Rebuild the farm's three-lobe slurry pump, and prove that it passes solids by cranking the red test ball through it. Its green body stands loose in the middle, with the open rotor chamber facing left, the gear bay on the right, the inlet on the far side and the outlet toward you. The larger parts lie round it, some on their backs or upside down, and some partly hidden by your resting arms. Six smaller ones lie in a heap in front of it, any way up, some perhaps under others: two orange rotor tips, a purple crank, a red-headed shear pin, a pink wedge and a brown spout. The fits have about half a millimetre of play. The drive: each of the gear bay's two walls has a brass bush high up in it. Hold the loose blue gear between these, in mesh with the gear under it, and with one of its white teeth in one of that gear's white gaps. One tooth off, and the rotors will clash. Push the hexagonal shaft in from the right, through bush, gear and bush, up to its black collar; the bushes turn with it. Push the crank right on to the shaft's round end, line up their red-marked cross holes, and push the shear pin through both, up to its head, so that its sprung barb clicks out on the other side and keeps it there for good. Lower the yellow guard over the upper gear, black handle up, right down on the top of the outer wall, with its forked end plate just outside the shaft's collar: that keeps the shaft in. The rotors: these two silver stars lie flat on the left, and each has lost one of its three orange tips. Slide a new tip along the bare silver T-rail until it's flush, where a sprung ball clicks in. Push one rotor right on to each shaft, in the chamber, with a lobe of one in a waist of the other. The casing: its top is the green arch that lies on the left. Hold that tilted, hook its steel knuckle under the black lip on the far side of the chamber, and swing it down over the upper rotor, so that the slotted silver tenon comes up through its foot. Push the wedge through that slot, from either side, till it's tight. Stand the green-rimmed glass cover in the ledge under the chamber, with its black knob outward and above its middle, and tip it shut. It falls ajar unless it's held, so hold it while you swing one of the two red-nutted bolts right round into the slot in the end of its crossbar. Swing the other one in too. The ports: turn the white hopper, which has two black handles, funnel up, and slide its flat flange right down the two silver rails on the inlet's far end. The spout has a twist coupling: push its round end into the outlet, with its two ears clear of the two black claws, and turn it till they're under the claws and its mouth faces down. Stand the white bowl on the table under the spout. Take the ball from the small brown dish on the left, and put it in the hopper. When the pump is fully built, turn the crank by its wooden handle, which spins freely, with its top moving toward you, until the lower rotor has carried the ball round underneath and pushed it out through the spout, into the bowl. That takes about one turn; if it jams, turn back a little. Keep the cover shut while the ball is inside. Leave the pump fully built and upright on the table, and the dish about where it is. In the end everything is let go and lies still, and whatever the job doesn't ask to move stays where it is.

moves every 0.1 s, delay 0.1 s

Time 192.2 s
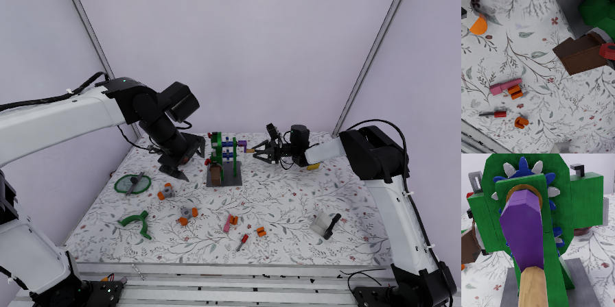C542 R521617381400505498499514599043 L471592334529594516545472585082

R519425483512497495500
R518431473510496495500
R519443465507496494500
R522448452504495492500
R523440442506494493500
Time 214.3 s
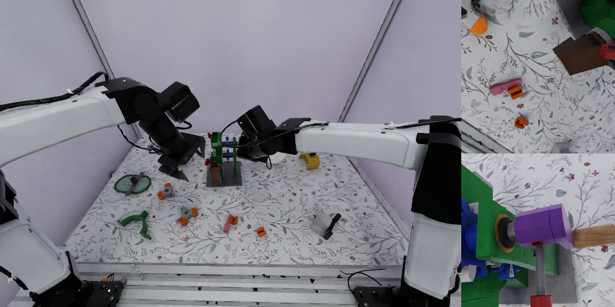C542 R509605365475572565594534499012 L471592333529594516545472585082

hold
hold
R500499500
R501498499501499501490
R501498499
R501499499
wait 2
R499502501
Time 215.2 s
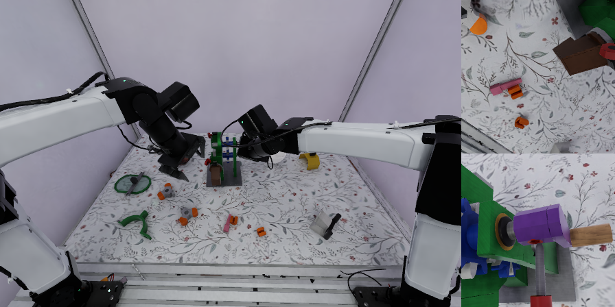C542 R510604364475572565594534500012 L471592333529594516545472585082

R499502501
R498501501
R498499501
R498498502
R498498501
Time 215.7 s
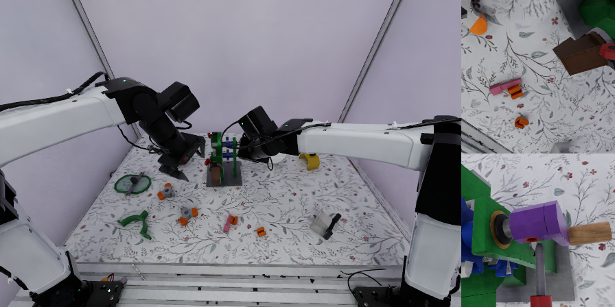C542 R510605364475572565594534500012 L471592333529594516545472585082

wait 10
R500500501
R500500503
R500500504
R500500505
R500500507
R500500510
R500500510
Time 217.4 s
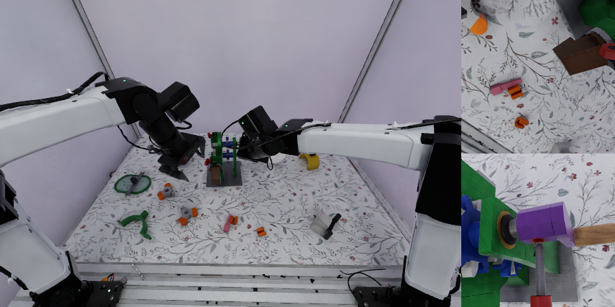C542 R509604364473571565594535501012 L471592333529594516545472585082

R499501509
R500504507
R501505507
R501505507
R501505507
R501505506
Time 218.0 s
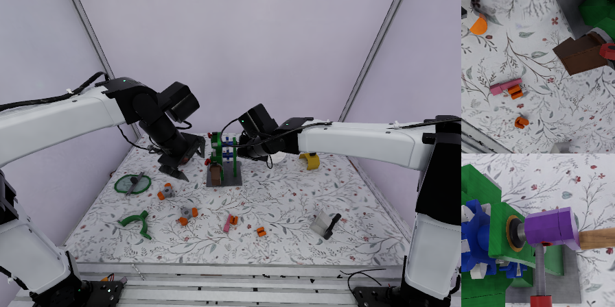C542 R509602365472570565593536502012 L471592333529594516545472585082

R500508504
R500511501498501498490
R500512500498500497490
R501510499498500498490
R501510498498500498490
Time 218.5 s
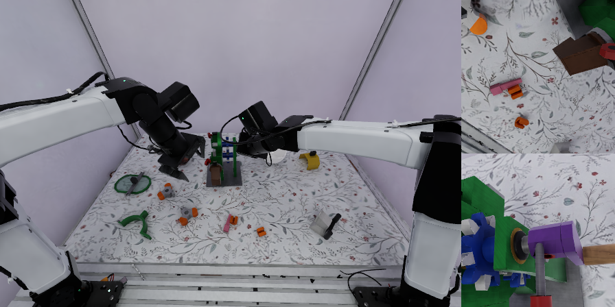C542 R508601367472569566593537502012 L471592333529594516545472585082

R502510498498500498490
R502510498498500498490
R502510496498500498490
R503510493498501497490
R503510491498501497490
R504510489498501497490
R506510491498501497490
R506510491498501497490
R506510491497501497490
